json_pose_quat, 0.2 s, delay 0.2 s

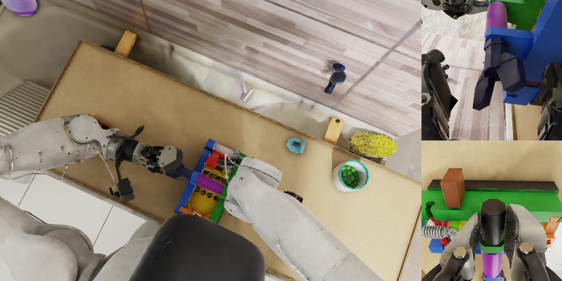R 269 -39 135, 0 1 -100, -100 -1 0, 22. L 275 124 126, 6 -100 1, -21 -2 -98, 84. Camera 189 1 1060, 19 8 -98, 40 -91 0
{"right": {"position": [0.269, -0.039, 0.135], "rotation": [0.002, -0.710, 0.704, 0.002], "gripper": 0.022}, "left": {"position": [0.275, 0.124, 0.126], "rotation": [0.054, 0.095, -0.699, 0.707], "gripper": 0.084}}

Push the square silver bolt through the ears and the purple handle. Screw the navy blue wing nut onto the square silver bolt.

{"right": {"gripper": 0.017}, "left": {"position": [0.273, 0.124, 0.127], "rotation": [0.339, 0.366, -0.603, 0.622], "gripper": 0.085}}
